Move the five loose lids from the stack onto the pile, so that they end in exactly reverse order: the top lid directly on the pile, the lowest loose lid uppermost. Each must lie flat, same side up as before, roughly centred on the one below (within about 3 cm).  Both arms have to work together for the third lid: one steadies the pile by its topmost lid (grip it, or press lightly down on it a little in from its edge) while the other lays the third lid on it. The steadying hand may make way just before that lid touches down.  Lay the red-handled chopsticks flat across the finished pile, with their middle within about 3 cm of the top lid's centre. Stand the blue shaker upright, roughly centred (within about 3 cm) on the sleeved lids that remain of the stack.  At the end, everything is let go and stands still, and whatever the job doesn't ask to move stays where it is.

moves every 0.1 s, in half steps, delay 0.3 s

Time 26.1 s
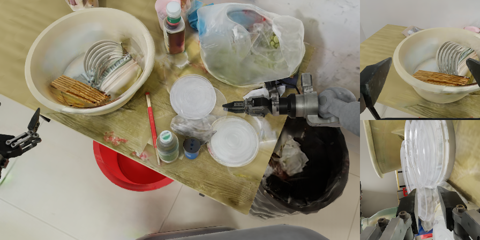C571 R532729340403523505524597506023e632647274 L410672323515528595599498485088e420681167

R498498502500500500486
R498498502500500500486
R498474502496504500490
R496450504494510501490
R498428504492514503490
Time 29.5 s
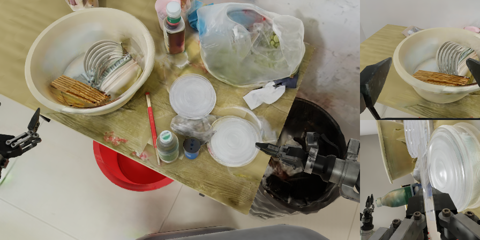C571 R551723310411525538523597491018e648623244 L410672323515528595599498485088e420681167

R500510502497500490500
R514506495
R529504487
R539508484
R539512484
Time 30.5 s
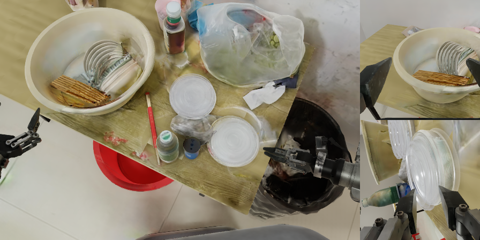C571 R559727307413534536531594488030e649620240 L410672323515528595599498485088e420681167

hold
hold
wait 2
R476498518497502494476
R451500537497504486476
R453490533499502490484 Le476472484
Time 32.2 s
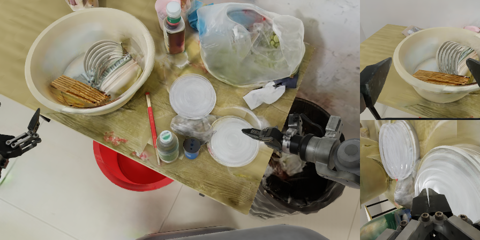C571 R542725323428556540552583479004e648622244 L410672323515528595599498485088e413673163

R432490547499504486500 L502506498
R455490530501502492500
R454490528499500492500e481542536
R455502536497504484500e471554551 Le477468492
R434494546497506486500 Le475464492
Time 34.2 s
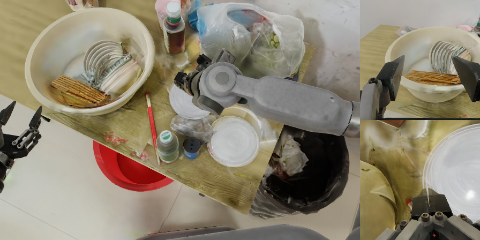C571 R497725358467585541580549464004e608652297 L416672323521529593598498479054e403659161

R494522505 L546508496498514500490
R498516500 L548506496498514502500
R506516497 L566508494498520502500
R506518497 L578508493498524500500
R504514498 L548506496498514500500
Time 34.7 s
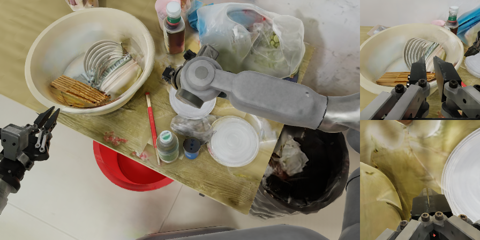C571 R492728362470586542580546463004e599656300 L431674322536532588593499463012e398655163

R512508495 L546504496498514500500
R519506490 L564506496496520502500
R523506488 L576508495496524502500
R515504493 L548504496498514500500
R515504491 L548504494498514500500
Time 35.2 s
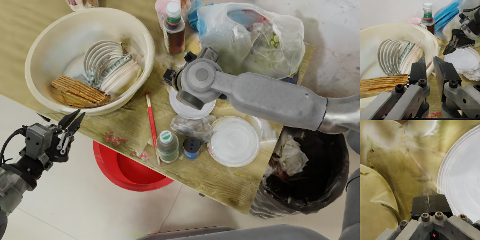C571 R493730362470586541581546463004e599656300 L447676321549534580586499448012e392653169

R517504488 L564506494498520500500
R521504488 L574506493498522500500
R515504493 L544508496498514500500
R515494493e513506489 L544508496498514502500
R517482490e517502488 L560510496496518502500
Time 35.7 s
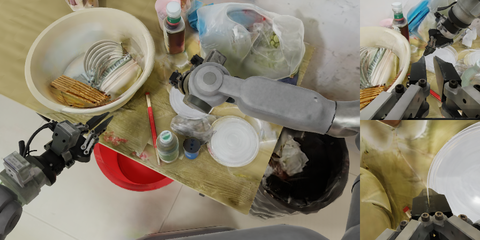C571 R497730359470586541581546463004e603656298 L463677319562536570576498435012e383647180

R519474488 L572510493496522502500
R511484491 L542508496498514502500
R519484490501498508524 L540514496498514502500e489498549
R533480487503496514524 L558516495496520500500e510576541
R549480485503498516517 L570516493496524500500
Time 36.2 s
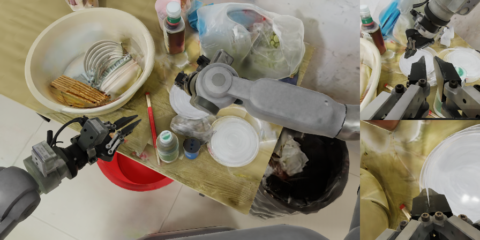C571 R501727357470586541581546463004e608655295 L478679318571538559564498424012e374639197

R531490485501498510505 L544502502500512498500
R527494489501498512500 L540508500498504502500
R525488488504494520500 L556522493495504507500
R541492488504496520500 L575518485494508505500
R529498491501498512500 L545508492498504504500e510526539
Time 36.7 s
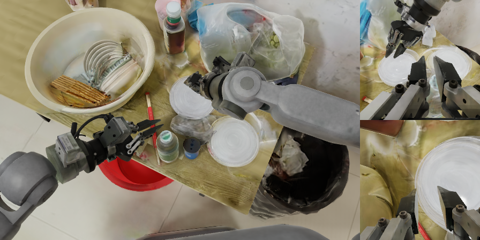C571 R507722355459581543576556467027e619653286 L491683316578541548553496416012e376652207

R531502489501498512500e536498452 L543512492498500504500e508518539
R535496485504496520500e544492438 L555526487495498509500
R553502483504496520500 L570528479493500509500
R537506489501498512500 L545514486e514520543
R537508489501498512500 L543518488496500504500e499490556
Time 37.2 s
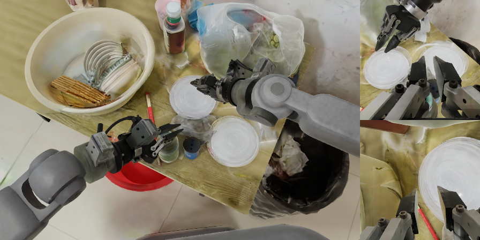C571 R512718353444571543567569473027e630650275 L504688314576547545553496415012e381664217

R541502486502496518500 L549534487495498509500
R563512486502498518500 L564538478493502509500
R543512492501500510500 L541526484497502506500e503476576
R537520492501500510500 L531534493497500508500e512488565
R529514489504496520500 L538552494493498511500
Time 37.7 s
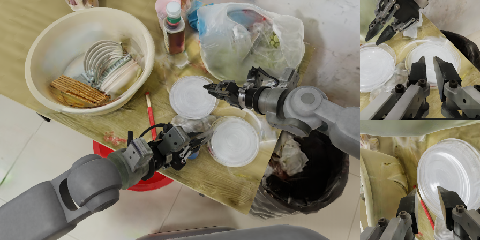C571 R520717350431558543555581479027e639645262 L518695311572554544555495416012e386670232

R547528488502496518500 L547560490493498511500
R535526493501498510500 L528540495495498509500e521492556
R528528495501498510500 L520546496495500509500e518492546
R521528492502496518500 L519556506497498508500
R528538493501498516500e495526492 L522566502493498509500
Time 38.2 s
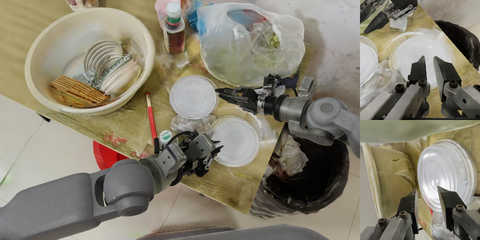C571 R527718347421545542543589484027e643642256 L528705308568561542556495417012e392670250

R524534494501498512500 L514550503495498507500e523500534
R514526499501498512500 L508542501497498506500e513486537
R512526501501498510500 L505538506499498506500
R510528499501500508500 L506534503496500504500
R508526497501500506500 L504528504e509484529
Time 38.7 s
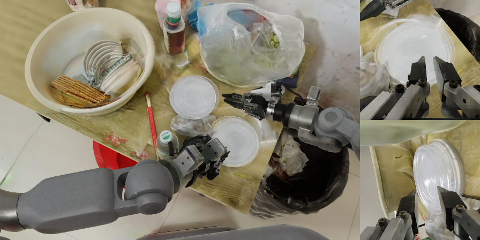C571 R531723346414532540531595489027e642645254 L533717309563566540557495418012e398671259

R506522495499498506500 L502522502498498504500e507474535
R506518497 L500518504
R506518499500500504500 L504516502498500502500
R504514498 L502518504e507478529
R506518497498500504500 L502518502498498502500e508468537
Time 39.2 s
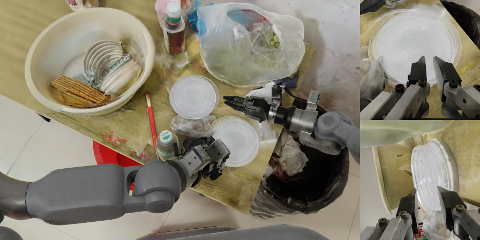C571 R532726346411525539524597491027e640650255 L534723309561569540558496419012e400667266

R506512497 L496514504
R504512498 L498508502
R502508498 L498504504e501490510
R502506498 Le501490510
R502506498 L498502502
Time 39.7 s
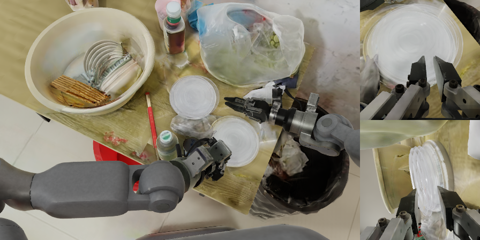C571 R533728346410522539520598491027e639652256 L535726309560570539558495419012e402664271

R502506498 L498504502
R502504500
hold
hold
hold
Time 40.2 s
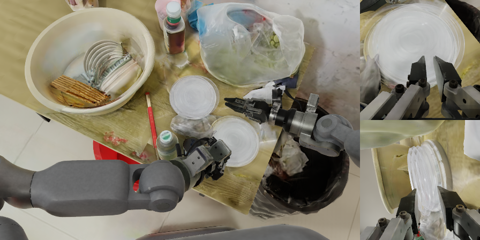C571 R533729346410522539520597491027e639652256 L535727309559570539559496419012e402663272

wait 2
R486502505499498494500 L500504500
R473502513497498488500 L500508500498502502500
R461492518499498492500 L500508500e504474524
R459488518 L500506500e505468528
R471492513 L496506502
R483494510 L496508500
R493494507500500500473 L498504500
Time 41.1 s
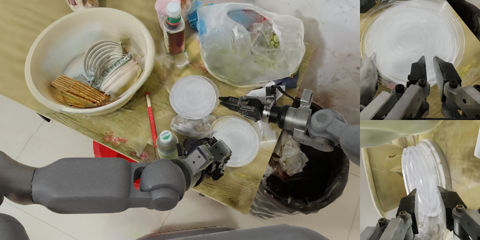C571 R529731347412529537527596490027e638653258 L535728309559571538558495419012e403661274

R499494506500502500473 Le503488510
R500494504500502500482 Le503488510
R502502502500500498486
R502502502500500498486
R502502500500500500486
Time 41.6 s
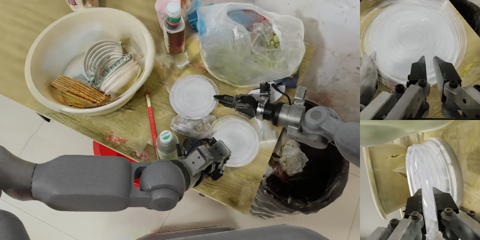C571 R525729349411528537526596490014e637654259 L535729309559571538558495419012e403658276

R500480500500500502490
R500462502502500504490
R498458502503500506490
R496462500503500506488 Le506478518
R496468498502500504489 Le506474522
R498472498502500504490
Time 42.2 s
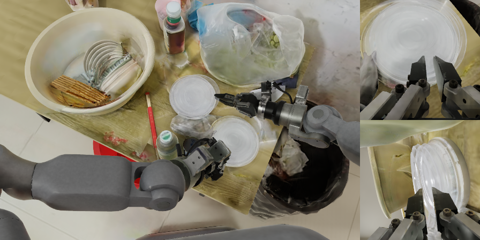C571 R525726349411527537525596490012e638653258 L535729309559571538558495419012e403657277

R498476500502500504490
R498476500
R496476500
R496476500502500504491 Le505478516
R496476502 Le506478518
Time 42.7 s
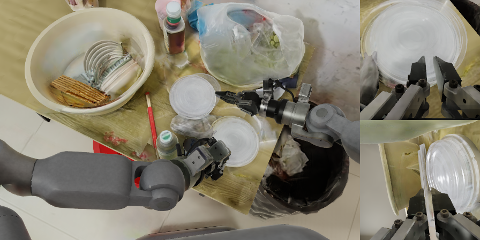C571 R525720348411524538523597491010e639651257 L535729309559571538558496419012e404654279

R498484502
R498488502
R498492502e501492508
R498492502e501492508
R498494500
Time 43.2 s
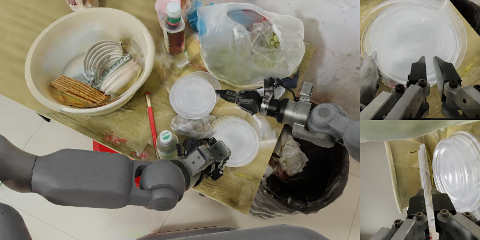C571 R525717348410523538521597492010e640649257 L535729309559571538558496419012e404652281

R498492502
R498496500
hold
hold
hold
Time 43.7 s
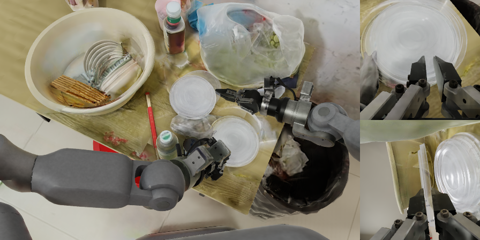C571 R525716348410522538521597492010e640648257 L535729309559571538558496419012e404652281

hold
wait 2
R522496482 L500502500
R545494462
R537502468
R535504465 L500502500
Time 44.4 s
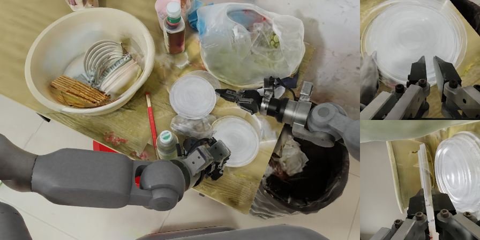C571 R525715348410522538520598492010e641647257 L535729309559571538558496419012e404652281

R544496454 L500504500
R555502449
R553502449
R553500447 Le505492508
R553502449 Le505490508
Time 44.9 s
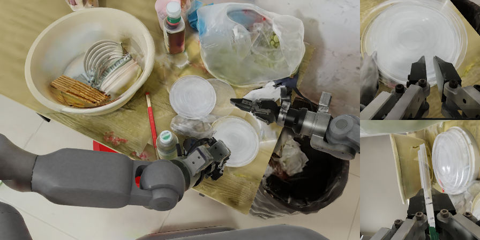C571 R536713339410521538520598493010e645638250 L535729310559571538558496419012e405652281

R552504453
R546506458
R539508462
R531508469
R520506478
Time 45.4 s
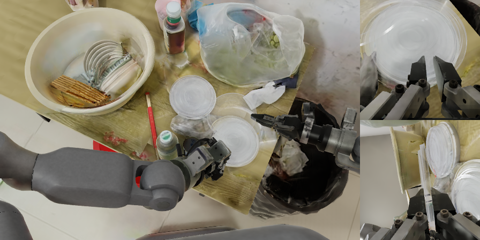C571 R549712327410521538520598493010e648627244 L535729309559571538558496419012e405651282

R515512485
R511518487
R511522491
R509520493
R509516493
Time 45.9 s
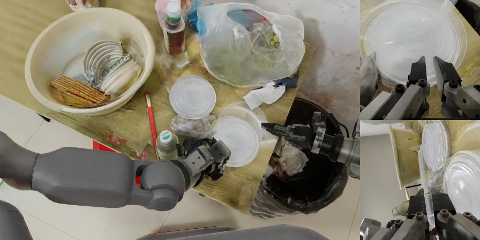C571 R554713321410521538520598493010e649623242 L535729309559571538558495419012e405650282

R509516491
R507518491
R505514493
R504510496
R502506498
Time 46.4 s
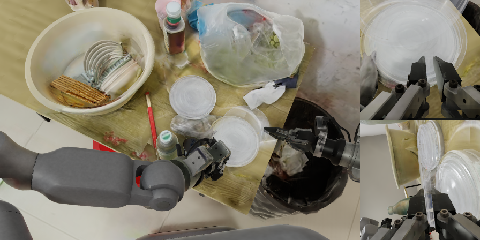C571 R556716320410522538520598493010e649624242 L535729309559571538558496419012e405650282

R500506498
R500504498
R500504498
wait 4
L500492500
L500484500
R493504491 L480470484504500496500
R484508479500502502491 L461458469507502489500
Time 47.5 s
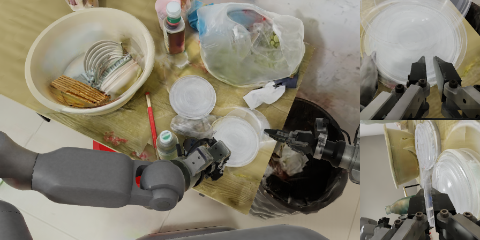C571 R557718319410522538521598492010e649624242 L535729309559571538558495419012e404650282

R482508478 L469466467505502491500
R482506478 L471466467507504489500
R482502480 L463458465509504485500
R480504476 L450460458507504487500e426478413
R484502483 L473468470505504491500e454488438
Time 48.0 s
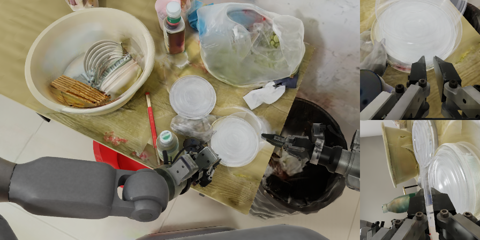C571 R555720316411522539521598492010e649625242 L527724305562567541558496418012e395647275

R491504491496500496522 L473470470505504487528
R496506496495500492522 L465460465512508481528
R498504500495500492517 L448462461512508481520
R498498504497500494506 L469474473507506487506
R498498504497500494500 L468474477507506487500
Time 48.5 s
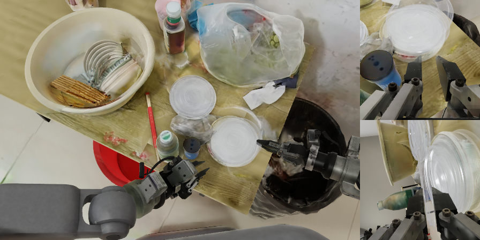C571 R552722312411524538522597490018e649625242 L517716297570557543554496416027e381641257

R498502502497500492500 L461460469512510481500e468466391
R498502502497500492500 L451470472511506485500e476466390
R514498497 L475486488503502494500
R527496489 L496492498
R537504485 L504492500
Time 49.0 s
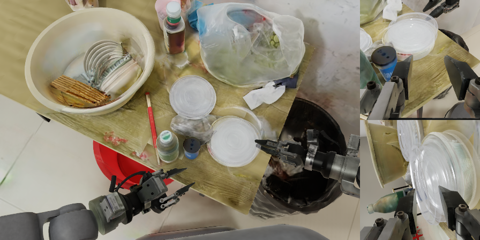C571 R552725312413533537530595487030e649622241 L506708289581542542547496412039e371632233

R537508485 L504490502
R529504487 L504490502
R521496492 L504490502
R514488495 L504494500
R512486495 L502496500
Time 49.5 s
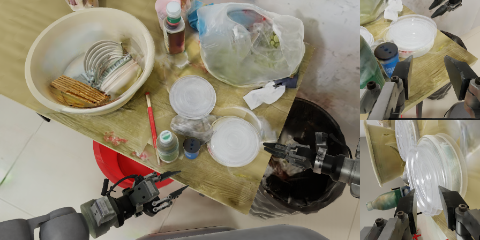C571 R559725310413533537530594487030e649619240 L504708288581541541547495412039e370630227

R508484495
R505484493
R506484495
R504488496
R500492498
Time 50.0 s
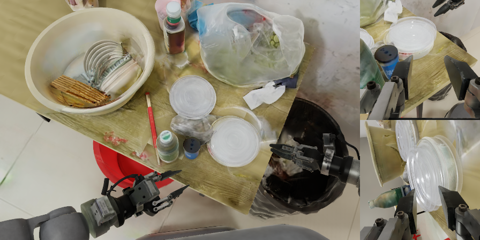C571 R562723309414534538531594487030e649616239 L504707288581541541547496412039e370630227

R498494498
R498496498
R498496498
R498496498
hold
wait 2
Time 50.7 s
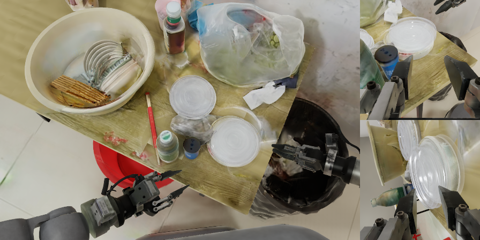C571 R563721308414534537531594487030e649614239 L504707288581541541547496412039e370630227

R476498518499500492477
R453498535499502486477
R451484535501500490484
R447486535501500490500
R442490542501502486500
R430484547501502486500
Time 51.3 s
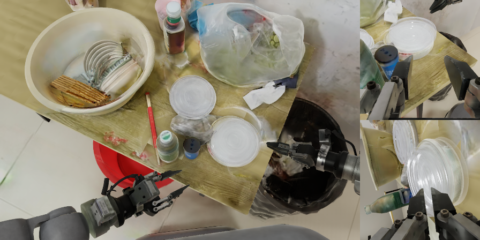C571 R558722311416540538537592485008e649614239 L504707288581541541547496412039e370630227

R451486533501500492500
R451484533501500492500
R448496541499502486500
R430484547501500488500
R451486533503500492500
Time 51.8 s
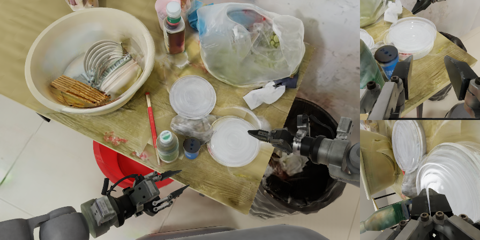C571 R546721320423551538548586482005e649619240 L504707288581541541547496412039e370630227

R451486535503500492500
R445496539499502486500
R428486549501502486500
R449484535501500492500
R449486533501500494500e475564532
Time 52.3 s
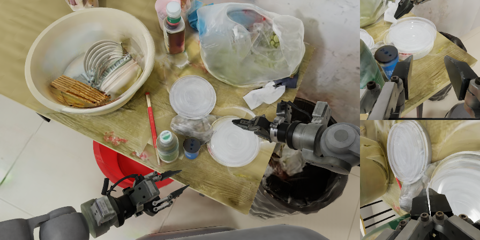C571 R535722328431561538558579479005e647630246 L504707288581541541547496412039e370630227

R448496541501502486500e464580546
R432492547501502486500
R453490537501502492500
R453492538501502492500
R452504545499504484500
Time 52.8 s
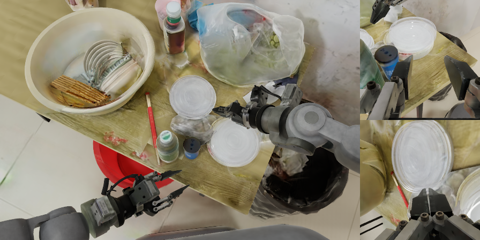C571 R522722337440570538568570477005e640647257 L504707288581541541547496412039e370630227

R432500549499502486500
R453496535501500492500
R457502534501502490500
R454514542499504484500e423542557
R432510545499502486500e406544565
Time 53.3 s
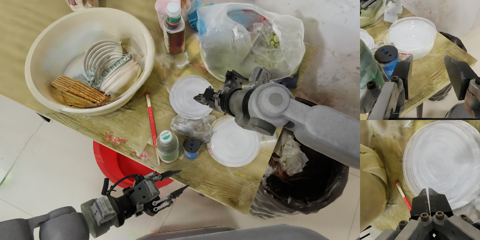C571 R510722346449577538574562476005e627660273 L504707288581541541547496412039e370630227

R453504533499502492500
R459508532499502490500
R456522540499504484500
R440520542499502484500
R453534531499502492500
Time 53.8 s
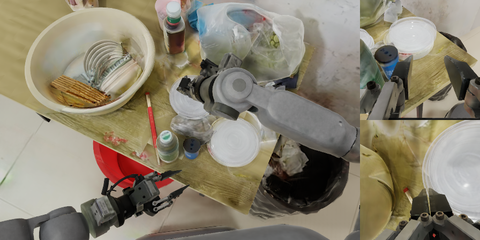C571 R499725354458583538581553474005e610667285 L504707288581541541547496412039e370630227

R468546523
R485546511
R490534505
R508516499
R523508492
